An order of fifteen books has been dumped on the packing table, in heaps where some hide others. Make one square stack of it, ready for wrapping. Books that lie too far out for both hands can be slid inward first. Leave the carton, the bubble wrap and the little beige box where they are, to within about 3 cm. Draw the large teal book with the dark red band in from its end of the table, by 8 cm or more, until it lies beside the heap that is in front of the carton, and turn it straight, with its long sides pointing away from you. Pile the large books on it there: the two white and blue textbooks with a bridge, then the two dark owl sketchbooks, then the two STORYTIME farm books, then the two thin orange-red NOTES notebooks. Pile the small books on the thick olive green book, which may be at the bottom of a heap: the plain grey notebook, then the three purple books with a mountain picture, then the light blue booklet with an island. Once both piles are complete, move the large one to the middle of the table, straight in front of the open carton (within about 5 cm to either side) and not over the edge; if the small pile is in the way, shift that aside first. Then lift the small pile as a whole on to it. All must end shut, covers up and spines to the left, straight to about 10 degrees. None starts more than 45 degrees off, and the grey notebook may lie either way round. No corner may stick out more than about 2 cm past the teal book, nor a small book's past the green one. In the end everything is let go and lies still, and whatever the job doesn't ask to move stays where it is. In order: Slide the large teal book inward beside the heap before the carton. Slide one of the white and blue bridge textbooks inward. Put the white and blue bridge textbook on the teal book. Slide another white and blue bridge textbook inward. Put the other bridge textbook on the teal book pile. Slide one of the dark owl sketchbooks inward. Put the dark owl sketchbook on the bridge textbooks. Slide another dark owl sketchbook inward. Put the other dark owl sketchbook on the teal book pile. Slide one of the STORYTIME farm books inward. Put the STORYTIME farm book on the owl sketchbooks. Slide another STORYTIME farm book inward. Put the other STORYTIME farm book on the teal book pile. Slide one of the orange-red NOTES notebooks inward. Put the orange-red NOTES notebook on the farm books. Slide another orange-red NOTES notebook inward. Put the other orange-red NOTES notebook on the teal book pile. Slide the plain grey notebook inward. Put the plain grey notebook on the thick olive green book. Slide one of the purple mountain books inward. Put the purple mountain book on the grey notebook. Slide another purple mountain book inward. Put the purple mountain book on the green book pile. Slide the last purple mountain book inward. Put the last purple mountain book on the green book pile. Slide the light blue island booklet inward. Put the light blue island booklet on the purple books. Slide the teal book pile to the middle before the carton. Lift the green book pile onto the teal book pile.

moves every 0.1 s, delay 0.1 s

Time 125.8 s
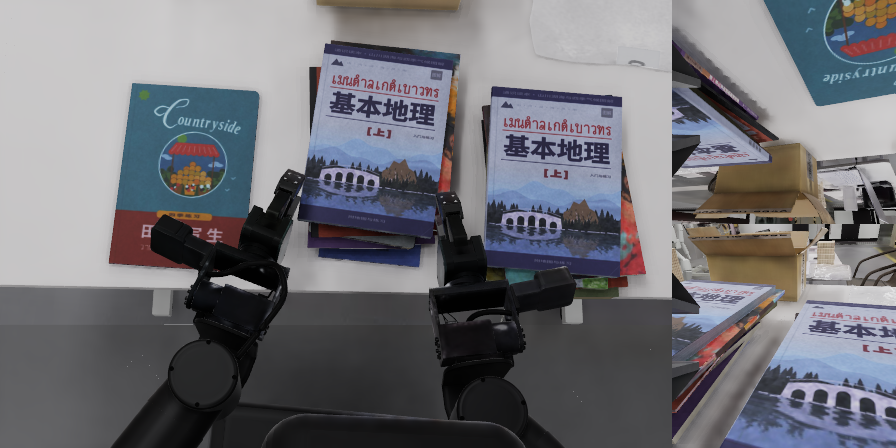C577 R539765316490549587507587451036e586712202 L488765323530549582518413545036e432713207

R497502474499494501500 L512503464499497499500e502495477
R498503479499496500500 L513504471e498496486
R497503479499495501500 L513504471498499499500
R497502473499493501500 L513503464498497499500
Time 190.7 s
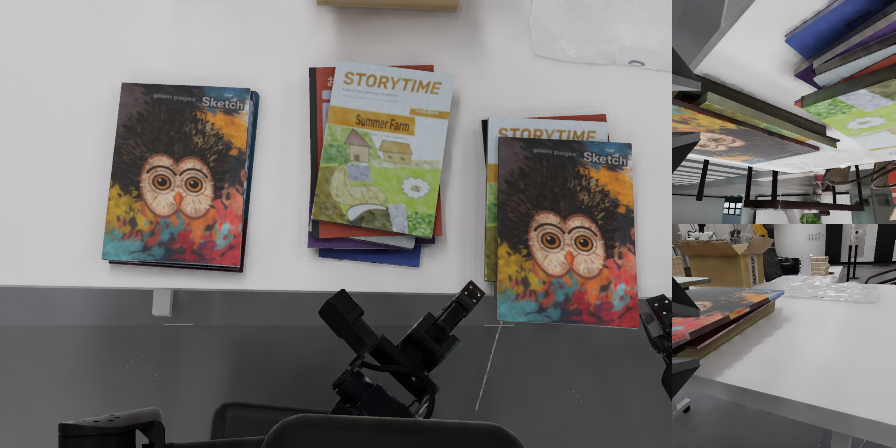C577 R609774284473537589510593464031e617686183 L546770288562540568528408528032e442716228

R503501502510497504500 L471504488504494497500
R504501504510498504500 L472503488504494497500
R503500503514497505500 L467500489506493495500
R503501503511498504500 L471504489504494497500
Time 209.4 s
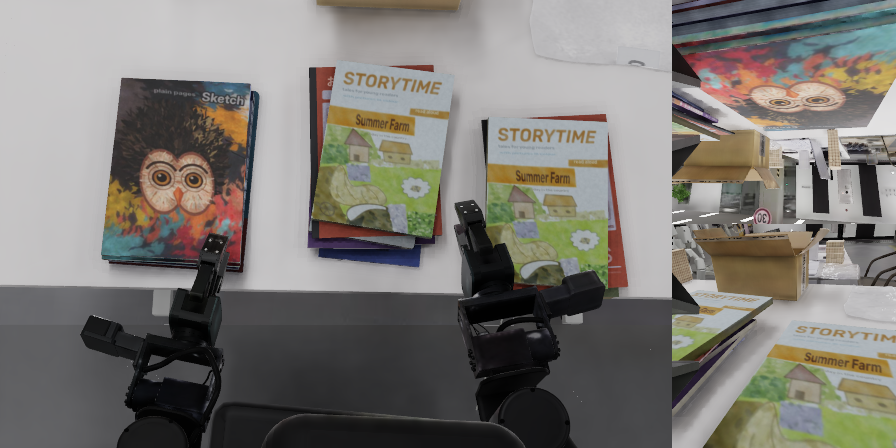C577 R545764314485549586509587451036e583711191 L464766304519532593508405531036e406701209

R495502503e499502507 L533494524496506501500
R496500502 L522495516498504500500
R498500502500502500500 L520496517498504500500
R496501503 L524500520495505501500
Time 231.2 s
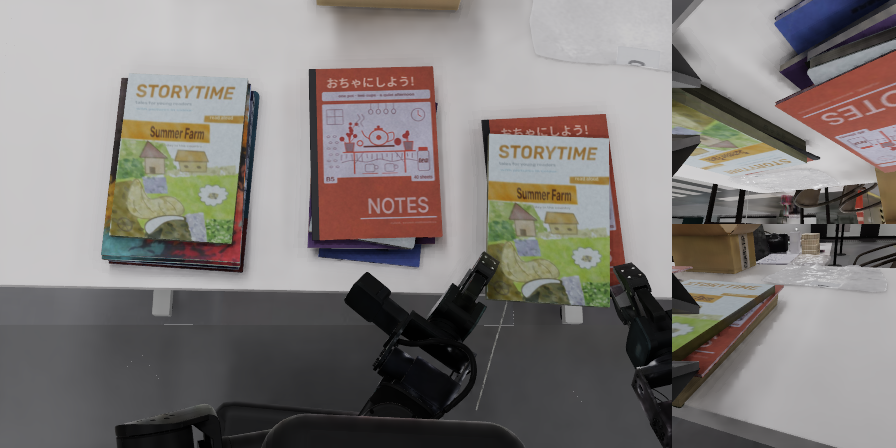C577 R599774294481549585512587452036e617687186 L553775298549550571529413541036e458717229

R496501482 L509498477500500498500
R494500490e498499493 L507497487
R494501496 L508498493
R502500499 L498497497
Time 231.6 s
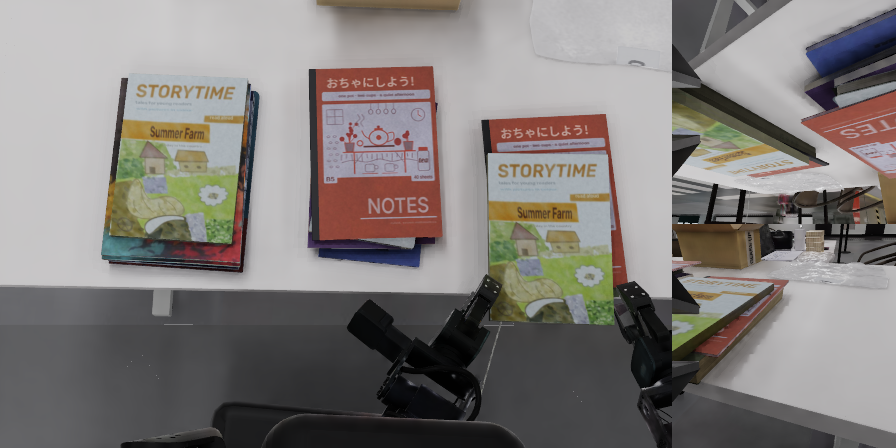C577 R600774288481550584514586452036e618684183 L554775290548550572528413541036e459717224

R509499499 L490496497
R509502497506497503500 L478497493503499498500
R506505496512496504500 L468499489507497497500
R503508496509497503500 L474502489505498497500
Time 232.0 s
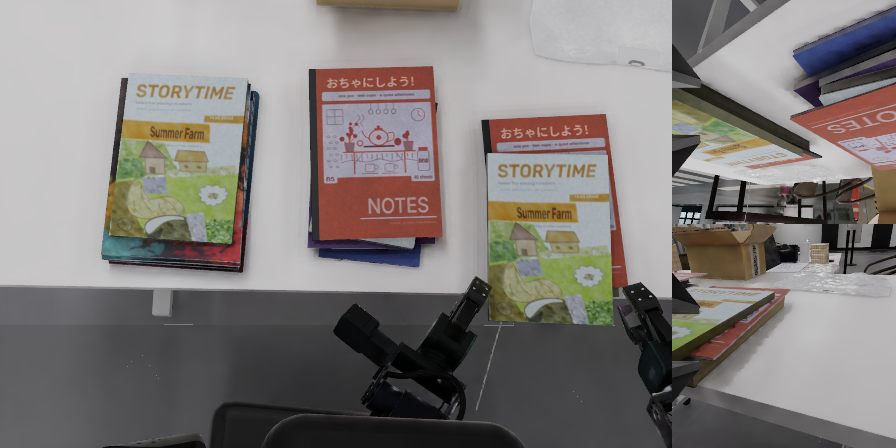C577 R602774287475543587512590459036e618684184 L548773289550545574525411538036e453717222

R502507497509497504500 L474502490505498497500
R501506497512497505500 L469498491508497496500
R501507498509498503500 L473503490505497498500
R501506498509497504500 L473503490505497498500
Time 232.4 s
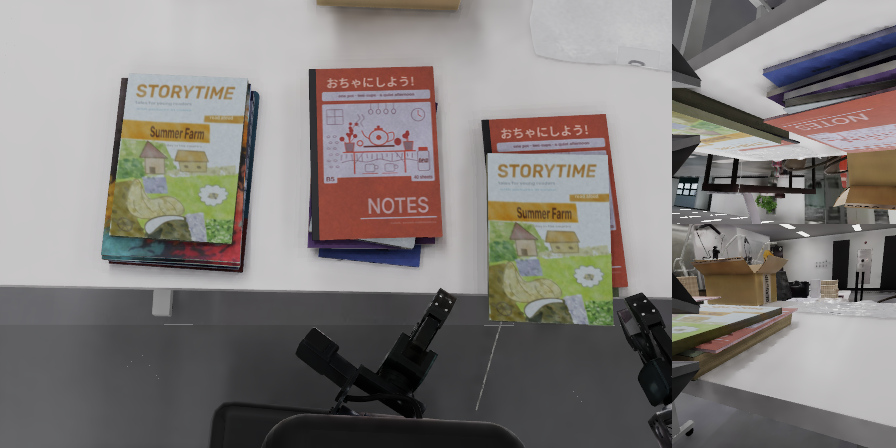C577 R602776285469527591508596474036e615690187 L537773285549535580519406529036e444717216

R501505498513496505500 L469498490508496496500
R501507499509498503500 L473503491505497498500
R500507500509498503500 L474502490505497497500
R501505498513496505500 L469498490508497495500
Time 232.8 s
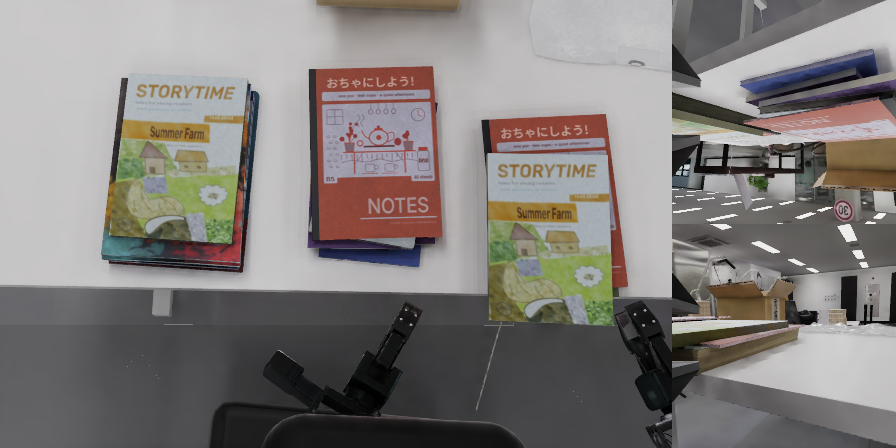C577 R603777283463511592504599490036e611696194 L526772282548524585512403520036e438715211

R500506500509497504500 L473503491505498498500
R486504506 L475503492505498498500
R475501505 L474499492506497497500
R471500501 L473503491505497498500
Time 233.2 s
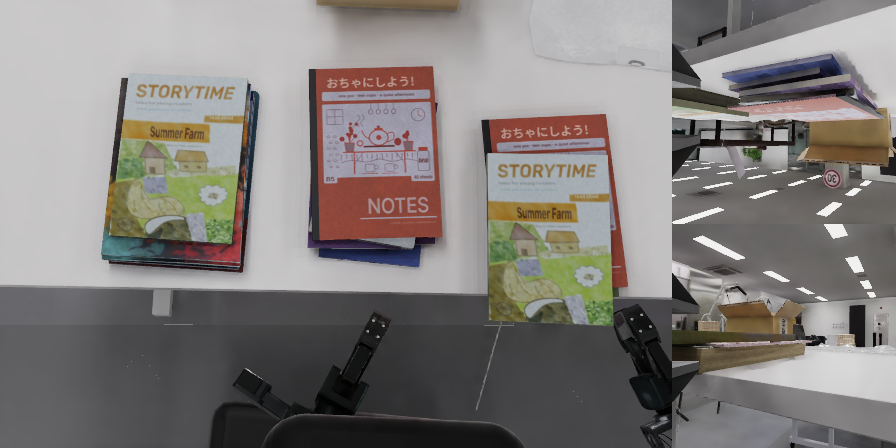C577 R600779283460500592501600501036e607702201 L516771279546512588505401511036e433714207

R484501499 L485502494503498499500
R487501500 L487503496502499500500
R487500501 L487500496503499499500
R485500501 L486502496503498499500
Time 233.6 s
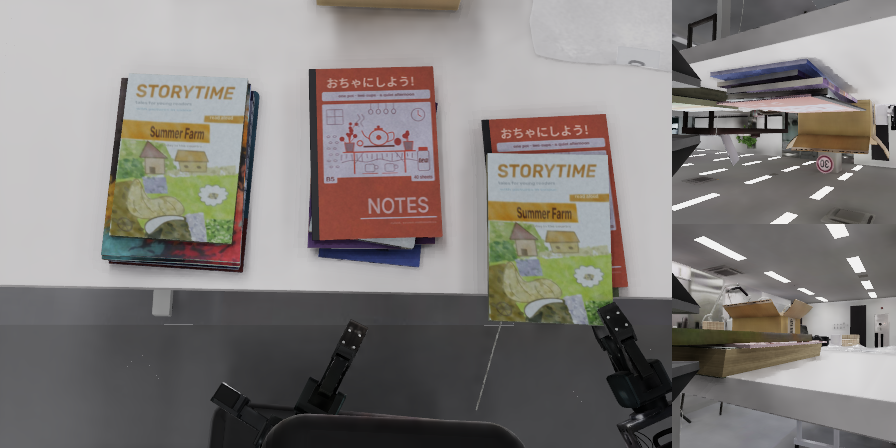C577 R593779284460500592500600501036e605702198 L509771276544506590502400505036e431712204

R489501500 L489501497
R490501500 L491501498501499499500
R491501500 L492500498
R491500500 L492501498502499500500
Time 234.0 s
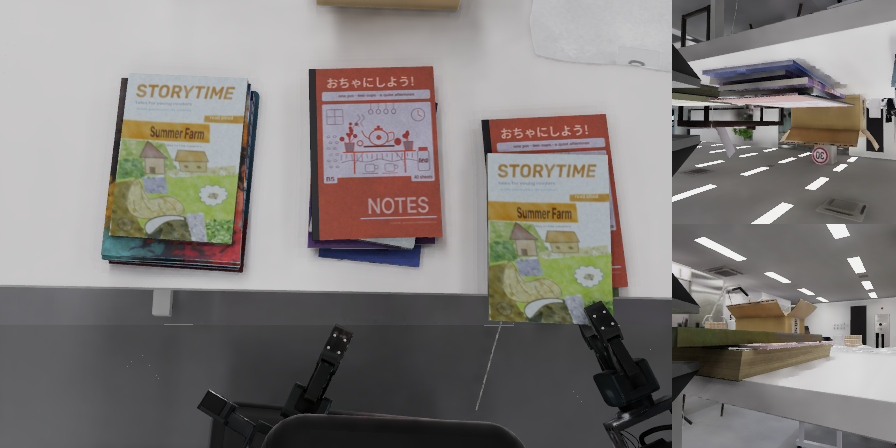C577 R589779284460499592500600501036e604702196 L505770275543503590500400503036e429712203

R491500501 L492501498502499499500
R492501501 L493502499
R495501500e495502496 L496501500
R497501500e496502496 L497500500
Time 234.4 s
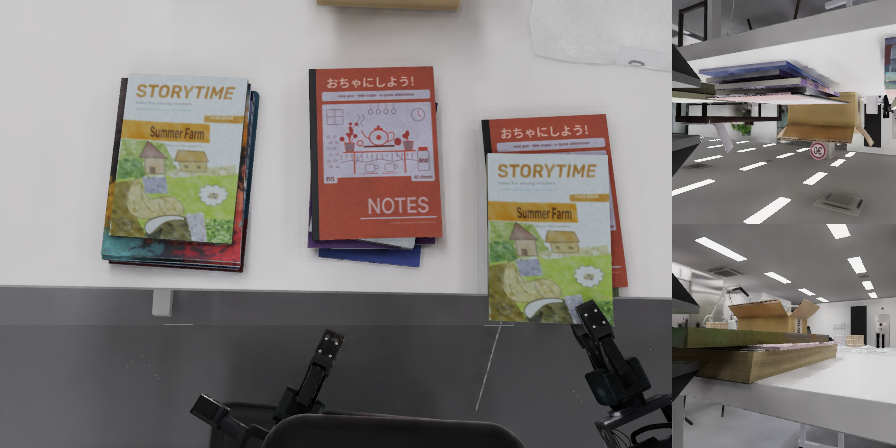C577 R586779284460499592500600501036e603703196 L502771274542500591499400501036e429711202

hold
hold
hold
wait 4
R500500500500500500464
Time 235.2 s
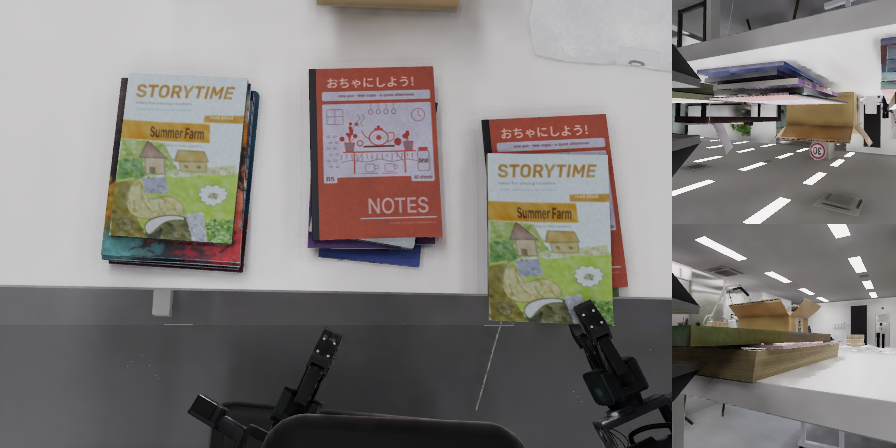C577 R586779285460499592500600501036e602703195 L502771274542500591499400501036e428711202

R500500500500500500464
R500500500500500500476
R500501499499500500489
R500501499499500500489
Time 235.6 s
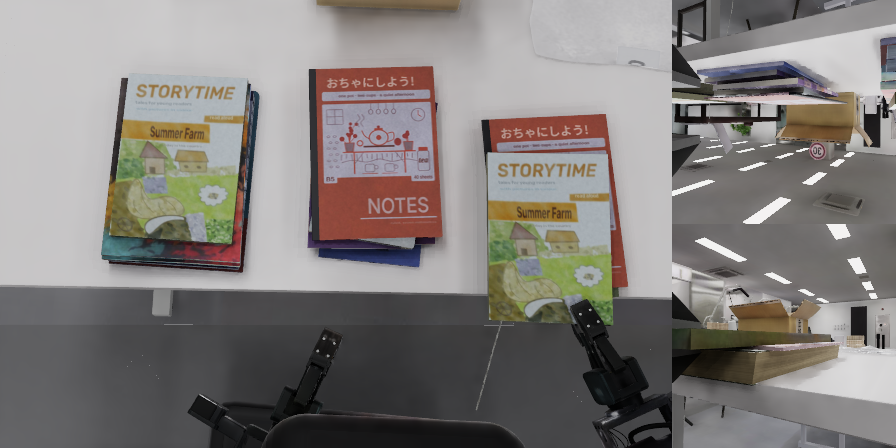C577 R586779285460499592500600501012e602703195 L502771274542500591499400501036e428711202

R500501499500500499489
R500500499
R500499499
R488491497
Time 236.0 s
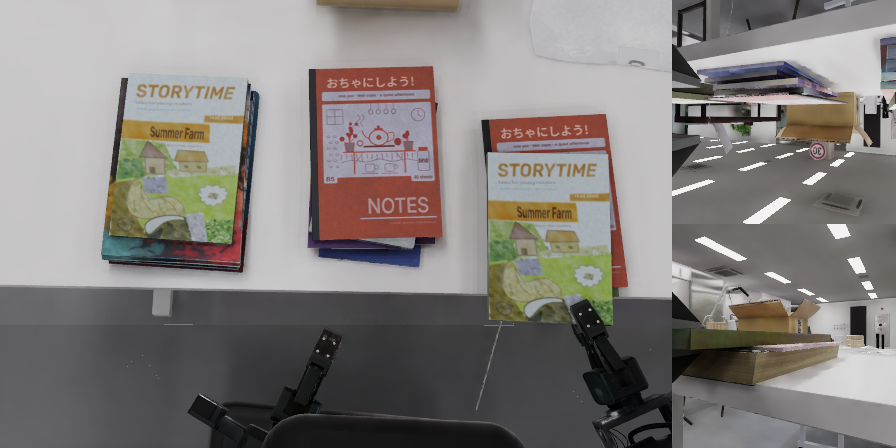C577 R586778285460499592500600501012e602703194 L502771274542500591499400501036e428711202

R476483495
R471480493
R471482495
R469485496
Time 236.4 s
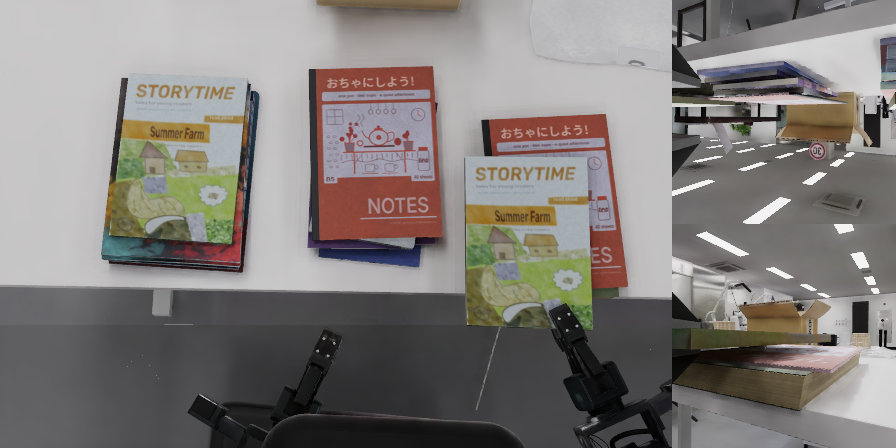C577 R576774283460502592501600499012e602701187 L502771274542500591499400501036e428711202

R467486496501500502490
R465487497
R465489498
R465489498
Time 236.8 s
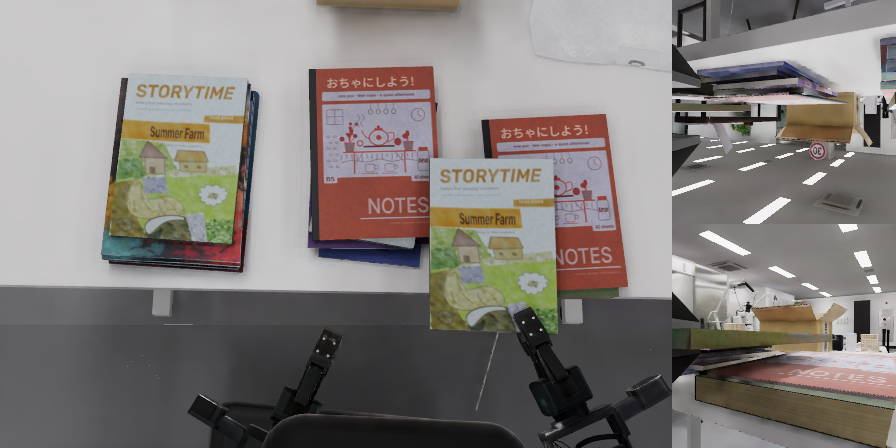C577 R563771281460502591501600498012e598701181 L502771274542500591499400501036e428711202

R465490498
R464491500502499501490
R464492500
R465493503e475508495
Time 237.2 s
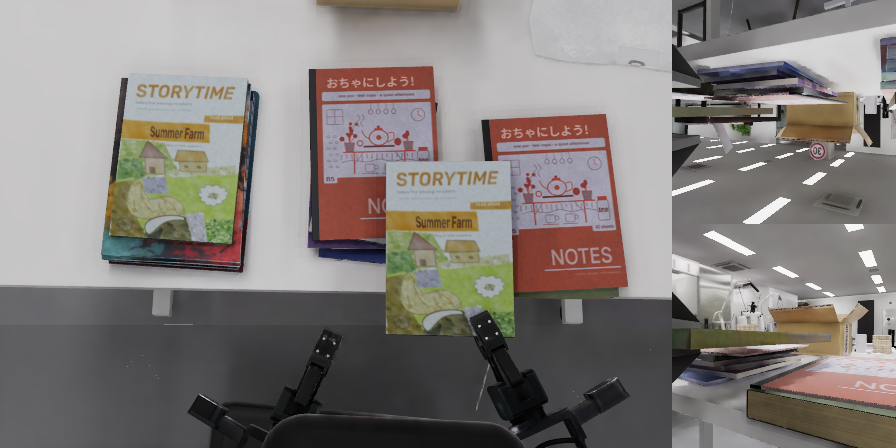C577 R548770280458502591501600498012e592703179 L502771274542500591499400501036e428711202

R464494506e473509497
R466495506
R468499510
R468502515
